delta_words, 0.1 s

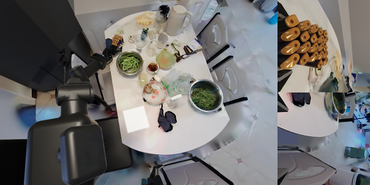R 160 848 -203, 76 58 29, 35 2 -94, 107. L -197 1054 792, 37 40 84, 92 -1 -40, 91. Camera 1068, 0 95 31, 100 0 0

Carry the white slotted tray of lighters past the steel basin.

L left 2 down 4 tipaway 0 close 18
